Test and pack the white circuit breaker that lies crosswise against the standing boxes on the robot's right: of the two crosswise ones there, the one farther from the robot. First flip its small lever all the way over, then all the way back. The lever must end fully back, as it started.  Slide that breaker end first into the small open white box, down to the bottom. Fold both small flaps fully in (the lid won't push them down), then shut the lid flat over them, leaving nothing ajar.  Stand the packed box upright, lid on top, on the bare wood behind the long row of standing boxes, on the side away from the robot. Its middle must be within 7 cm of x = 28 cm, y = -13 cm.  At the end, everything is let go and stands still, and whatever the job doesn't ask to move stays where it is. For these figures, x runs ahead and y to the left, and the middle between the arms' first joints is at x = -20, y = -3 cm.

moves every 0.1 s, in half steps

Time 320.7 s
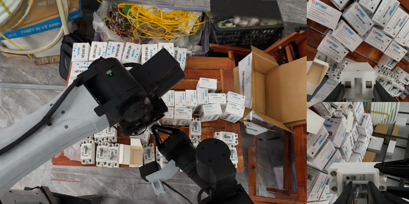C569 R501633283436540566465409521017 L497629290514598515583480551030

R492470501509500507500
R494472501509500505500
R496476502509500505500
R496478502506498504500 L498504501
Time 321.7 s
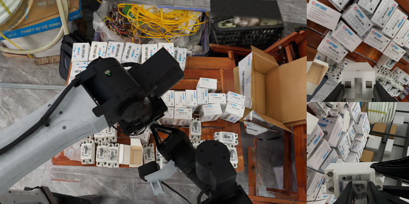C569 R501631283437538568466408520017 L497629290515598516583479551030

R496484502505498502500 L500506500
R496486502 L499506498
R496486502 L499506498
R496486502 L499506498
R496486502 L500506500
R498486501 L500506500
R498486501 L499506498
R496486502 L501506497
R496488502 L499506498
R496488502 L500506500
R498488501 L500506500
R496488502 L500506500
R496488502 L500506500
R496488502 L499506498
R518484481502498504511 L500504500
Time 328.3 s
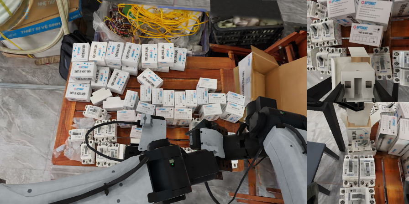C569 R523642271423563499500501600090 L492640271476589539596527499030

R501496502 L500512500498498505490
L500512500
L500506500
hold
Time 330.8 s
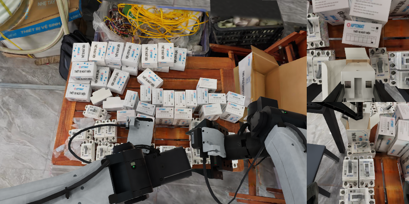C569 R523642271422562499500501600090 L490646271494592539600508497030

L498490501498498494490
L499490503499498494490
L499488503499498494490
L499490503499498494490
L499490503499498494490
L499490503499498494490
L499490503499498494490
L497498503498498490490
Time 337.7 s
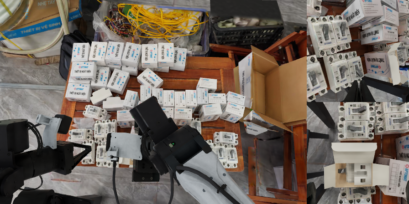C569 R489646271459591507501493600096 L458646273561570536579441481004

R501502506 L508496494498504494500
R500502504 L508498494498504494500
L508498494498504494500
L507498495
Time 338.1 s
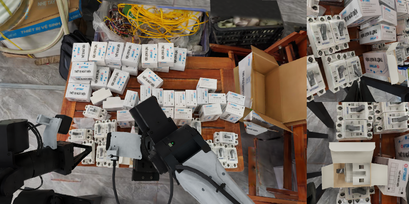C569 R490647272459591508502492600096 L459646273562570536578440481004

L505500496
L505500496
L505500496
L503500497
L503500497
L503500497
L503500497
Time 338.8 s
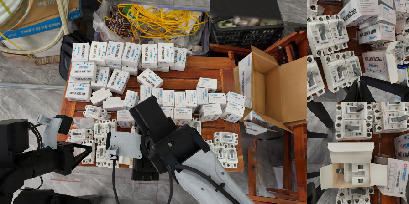C569 R489647272459591508502492600096 L459646273563569535577440480004

L503500497
hold
hold
R496514495494502496500
R492528491491502493500
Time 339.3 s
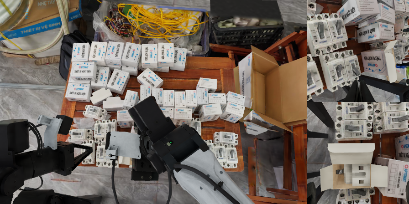C569 R489648272460591507502494600096 L459646272564569534577439480004

R493536490488502492500
R499536494488504492500
R505526496492502492500
R505518496496502495500
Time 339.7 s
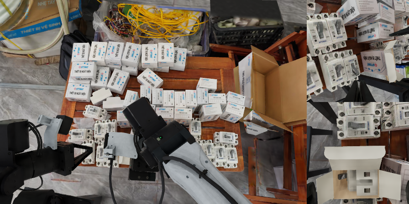C569 R488653271464593502503499600096 L459646272564569534577439480004

R503508497497500499489
R503506497497500499489
R505506496497500499494
R505506496
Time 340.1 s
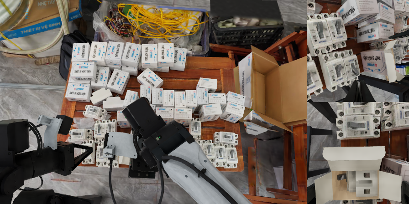C569 R488653271464593502503499600085 L459646272564569534577439480004

R505504496
R505504496
R505498496
R505492496501500502500
R503490497503500501493
R503488497503500503493
R503484497503500503492
R503482497504500505495
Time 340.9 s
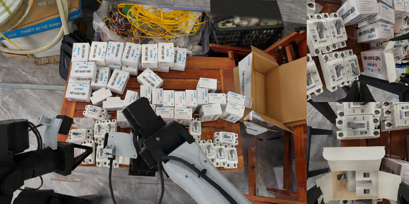C569 R488653271464593503503498600075 L459646272564569534577439480004

R503482497504500505491
R504482494503500503493
R504486494501500502486
R503490492501500502489
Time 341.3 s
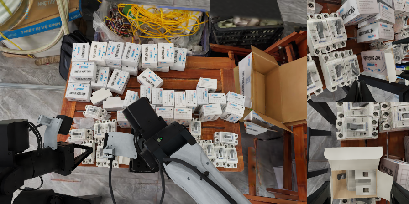C569 R488652271463593504503497600061 L459646272564569534577439480004

R502492490500500500482
R504494489500500500487
R505498491497500499480
R508500492497500499486
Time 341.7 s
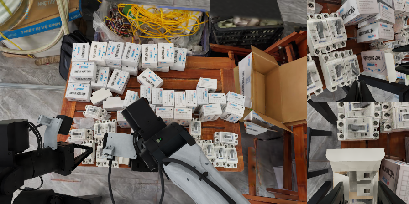C569 R488652271463593503503498600033 L459646272564569534577439480004

R508506492497500497484
R508512492494500496490
R508514492494500496500
R508518492493500494500
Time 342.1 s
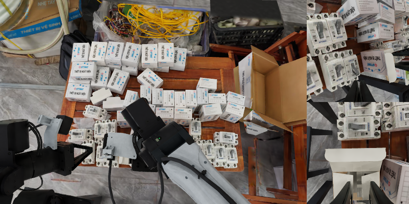C569 R488653271464593502503499600021 L459646272564569534577439480004

R508520492491500495500
R508518492493500494500
R506512493494500496500
R506506493
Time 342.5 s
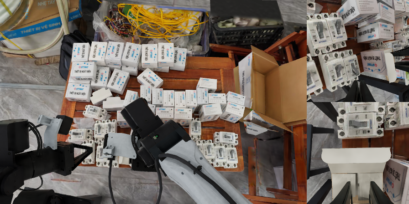C569 R488655271466594500503501600021 L459646272564569534577439480004

R506506493
R506504493
R506504493
R506504493
R506504493
R506504493
R506504493
R505504496
R503504497
R503504497
R503504497
R503504497
R503504497
R503504497
R502504495
R500504496
R500504496
R507474497
R514446496
R534436503502512499500
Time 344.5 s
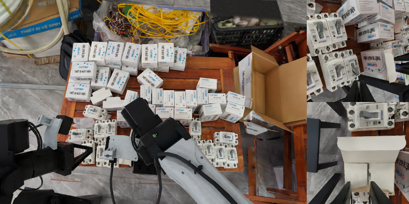C569 R491653268470595495504507600021 L459646272564569534577439480004

R550434515507522501500
R564442516508528499500
R564450518509536496500 L519512498485500500500
R566456517508544492500 L537526495468500501500
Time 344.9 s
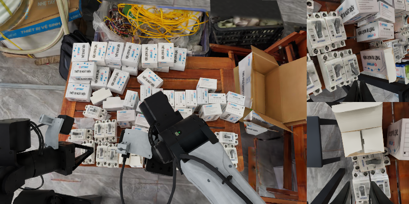C569 R499647268472596497516508598021 L460646272564569533577439480004

R553464516506550493505 L550540494454498500500
R536472517504554494505 L553546492448492501500
R524478516504556494507 L556538493458488503500
R523478514503558492500 L558530493467488505500
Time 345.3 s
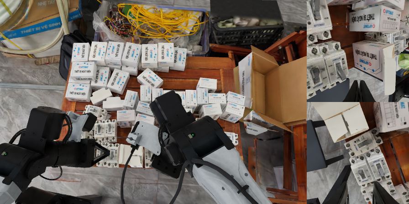C569 R506644269477597502542508590028 L471653271565575512576436491004

R523478514506560493506 L550504496486486502500
R521478513506560493500 L543486499497486499500
R521478513506560493506 L542474501507486495500
R523478512506562493505 L545472504509488492500
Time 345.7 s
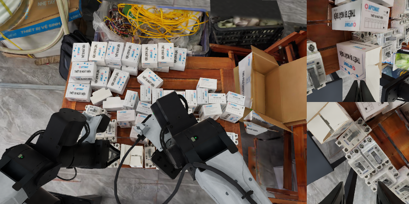C569 R510644269483598505566507574036 L480651270566574512575434492004

R521476513508562494507 L545484504504488494500
R519474514511560495505 L545500503497488499500
R514476513512544497500 L528506503496488502500
R514478513512544497500 L519518503492488506500
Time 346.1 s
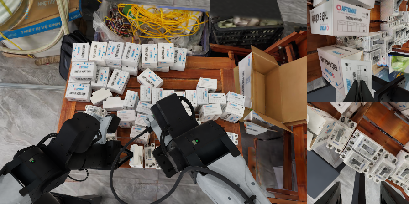C569 R513643270489599509584504555042 L486651270567573514574433493004

R514478512512544497500 L518520505492490506500
R511478510513536499500 L517516504495494504500
R513478510513538499508 L507516501495494504500
R515478509513540499508 L501514502495496504500
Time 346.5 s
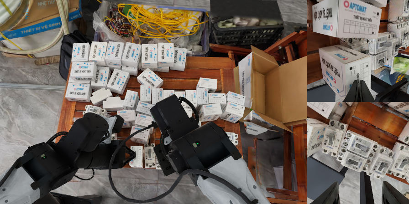C569 R514643270493599512592502538048 L488654270564576512576435497004

R515480509512538497500 L499512503495496504500
R517480510512544497505 L499510503
R517480510513548499505 L501506502
R520478511513554499506 L501506502
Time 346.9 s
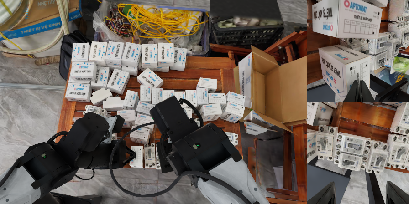C569 R517642270497599513598500518055 L488654270564576512576435497003

R520476511513558499500 L501506502
R516478511513542499500 L499506503
R508478514513526501500 L501506502
R505480511513514501500 L501506502
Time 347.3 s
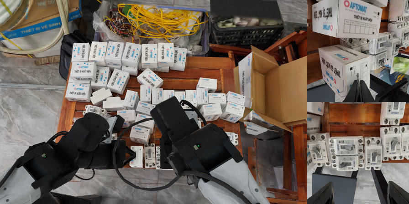C569 R519642270501599514600499500058 L488654270564576512576435497003

R503480512513508501500 L501506502
R504480509511504500500 L499506503
R504480509511502500500 L499506503
R502480510511502500500 L501506502
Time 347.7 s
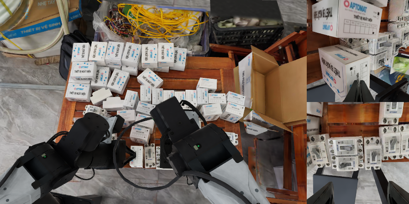C569 R519642270501599514600499497058 L488654270564576512576435497003

R502480510511502500500 L501506502
R502480510511502500500 L501506502
R502482510511502500500 L501506502
R502482510511500500500 L501506502
R501484508511500500500 L499506503
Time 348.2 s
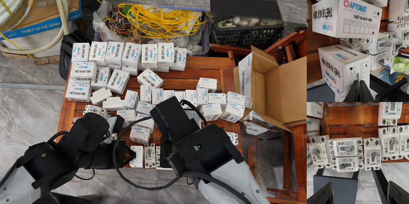C569 R519641271502599515600499497058 L488654270564576511576435497003

R503486507509500501500 L499506503
R503486507509500501500 L499506503
R502488506507500501500 L501506502
R502488506507500501500 L501506502
R502488506506500499500 L500506500
R502488506506500499500 L499506503
R503488507507500501500 L499506503
R503488507507500501500 L499506503
R502488506507500501500 L501506502
R502488506506500499500 L500506500
R502488506506500499500 L500506500
R502488506507500501500 L499506503
R502494504504500500500 L489484505507496497500
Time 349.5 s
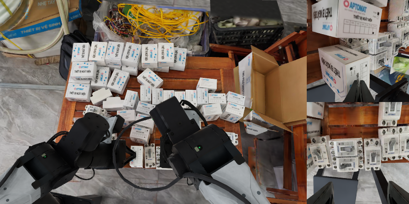C569 R519641271501599516600499497058 L488654270564576511576435498003

R502500499500500500500 L481460506516496491500
L457450507521498489500
L441446510528500488500
L446458506525504492500
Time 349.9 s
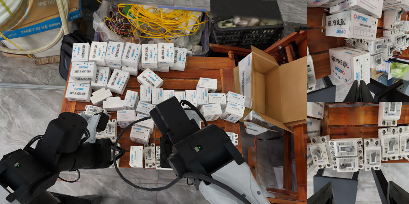C569 R519641271501599516600499497058 L479647272566572521574433496003

L447460503534508492500
L442458503541510493500
L459468500533512497500
L467470499539514500500
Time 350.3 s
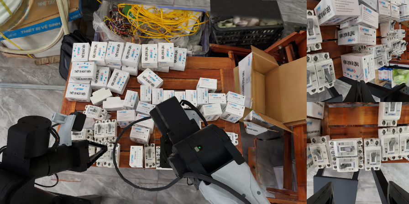C569 R519641271501599516600499497058 L470643273567567532573432488003

L465470500541512504500
R468500503506500504500 L464468502546508506500
R440500506512500508500 L470472502545510509500
R428502509516502511500 L478476501539510509500
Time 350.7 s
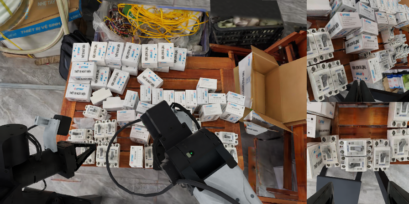C569 R515640270499598518600501500058 L463639273565562544575438476003

R426508510514506512500 L477478501534508514500
R425514508511510510500 L474478500530506515500
R428518505508510508500 L475474502529504516500
R433520505508510508500 L467464505524504520500
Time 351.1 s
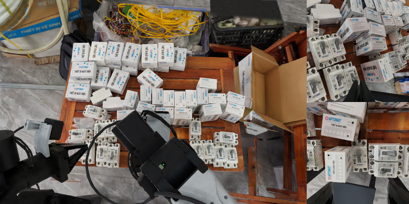C569 R501641271491597524600509501058 L458639273561561551579446471003

R439518509509510507500 L463456505518504523500
R447516508509510507500 L463456510514504522500
R457516507506508504500 L470464511513506520500
R468514507505508502500 L478470509513508516500
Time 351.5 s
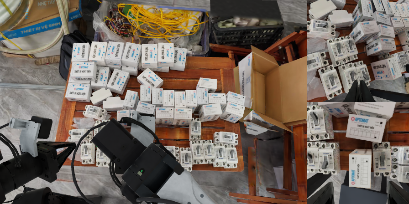C569 R491644271487595528599514500058 L451635273552566554585456472003

R482518508504506498500 L490476507512508512500
R489520509501506497500 L498480505512508508500
R495522509499504494500 L502482504509506505500
R496524506499504494500 L502482504508504503500
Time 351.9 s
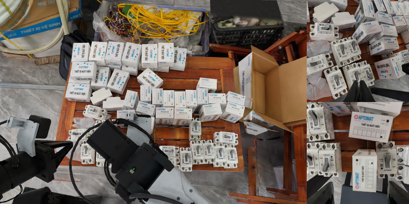C569 R489647271489596527599512498058 L450634274551567554586459469003

R496524506499504494500 L502482504507502501500
R494522507499502494500 L502484504505502502500
R496522506499502494500 L502484504505502502500
R496516506 L502484504
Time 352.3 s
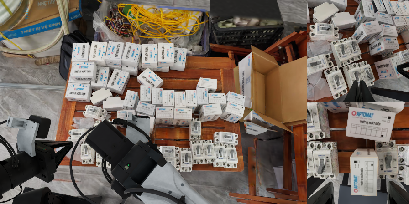C569 R489649271491596525600510498058 L450634274551567554586459469003

R495508509 L500484504
R497506508 L499484503
R497506508 L500484504
R497506508 L502484504507502501500
R497506508 L502484504507502501500
R497506508 L502484504505502502500
R497506508 L502484504505502502500
R497506508 L500484504
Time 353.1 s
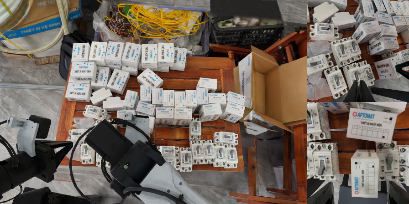C569 R489650271491596526600509498058 L450634274551567554586459469003

R498504505 L500484504507500501500
R499502503 L500484504
L502484504
L502484504505502502500
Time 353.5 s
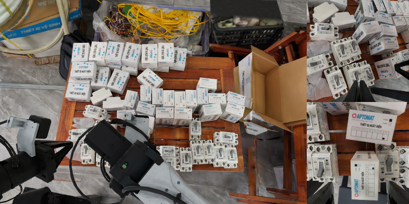C569 R489650272492596526600509497058 L450634274551567554586459469003

L502484504
R501516502496502495500 L500484504
R501528502494504492500 L500484504
R502532504492504491500 L500484504
R500516504495504493500 L500484504
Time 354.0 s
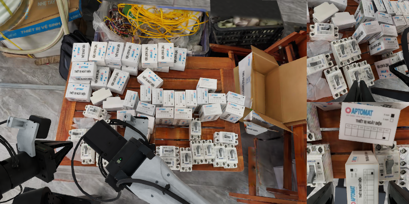C569 R489655271498597522600503496058 L450634274551567554586460469003

R499510503 L500484504
R499506503498502496500 L499488503
R501510502496502495500 L501492502
R501514502496500495500
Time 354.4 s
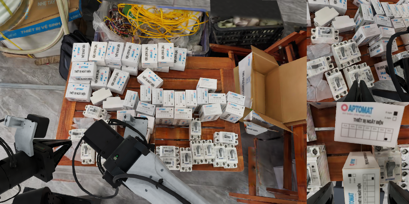C569 R489657272500598521600501495058 L450632274551566555586461468003

R500512500496500495500
R500510500
R501506502
hold
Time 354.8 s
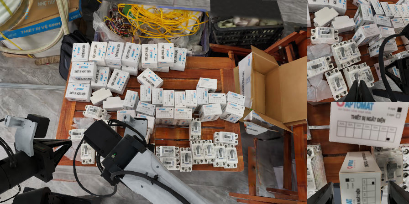C569 R490659271502598519600499495058 L450632274551566555586461467003

R499500503499500498495
R499500503499500498495
R499498503500500500490
R499496503500500500490
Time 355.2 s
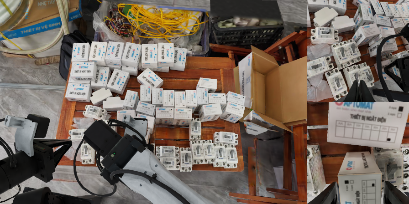C569 R490660271503598519600498495047 L450632274551566555586461467003

R498494501501500502490
R499494503501500502490
R499494503501500502490
R498494501501500502490
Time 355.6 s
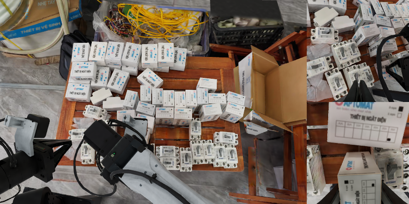C569 R490660271503598519600498495037 L450632274551566555586461467003

R498494501501500502495
R498494501501500502495
R499494503501500502495
R499494503501500502505
R498494501
R498494501
R499494503
R498494501
R499494503
R499494503
R498494501
R498494501
R498494501
R499494503
R499494503
R501466497505500507500
R503436492510500513500
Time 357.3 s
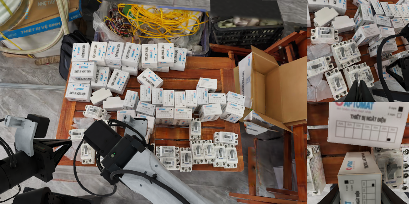C569 R490659271502598519600499495037 L450632274551566555586461468003

R506408489515500520500
R505394487519500524500
R506384493506500508500
R506374499492500492500
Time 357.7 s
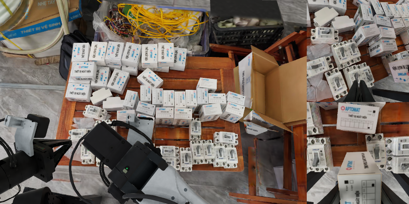C569 R492645268497597524600505495037 L450632274551566555586461468003

R508396534492504491500
R515434561495508493500
R528468560494508492500
R536486563495506493500
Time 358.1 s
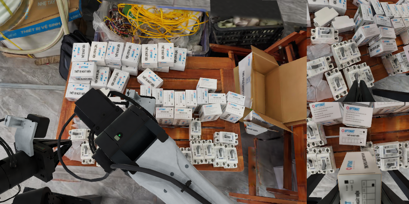C569 R494631276503598520599499489037 L450632274551566555586461468003

R538492568497504499500
R545498574497506499500
R531498547
R529500546496500500500
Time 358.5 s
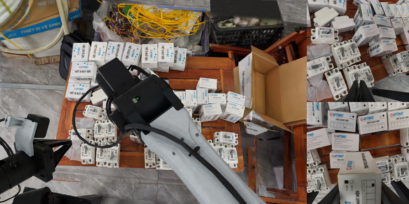C569 R500631287505598520599498483037 L450632274551566555586461468003

R533498556496502502500
R543500571496506502500
R531500547
R527500547496500502500
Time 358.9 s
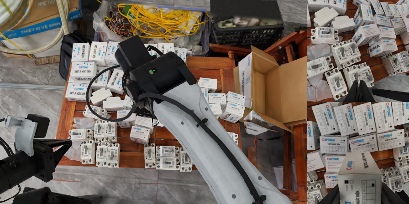C569 R506631297507598519598497478037 L450632274551566555586461468003

R530498555497502503500
R542500571497506503500
R531502547
R529502546497502503500
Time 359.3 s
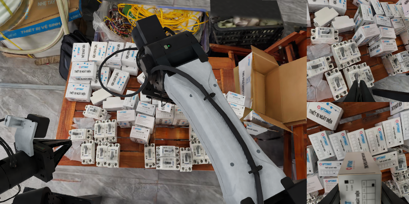C569 R511631307507598520596498474037 L450632274551566555586461468003

R530500555500502504500
R542500571502506504500
R534504549
R531504547506504504500
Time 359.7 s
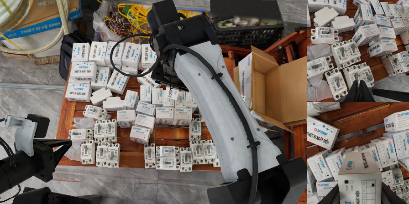C569 R517632316508598521595499469037 L450632274551566555586461468003

R533502556514504507500
R541502576519508509500
R533504551511504506500
R528526545503502503500
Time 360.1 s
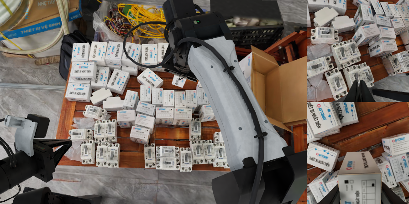C569 R522633326507595529593504464037 L450632274551566555586461468003

R524540546502500504500
R525542544
R524558531492500501500
R517568523487498501500
